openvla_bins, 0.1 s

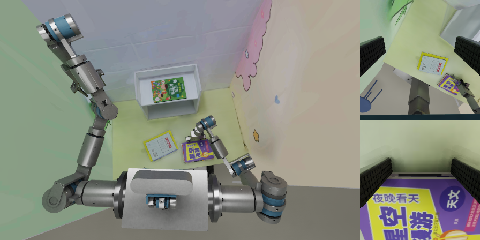R 113 152 1363, 0 31 95, 99 -14 4, 80. L -413 -146 889, -1 32 95, 77 -60 21, 91. Camera 1349, -1 -32 -95

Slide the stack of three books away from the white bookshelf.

129 134 126 128 128 128 218 128 128 128 128 128 128 248
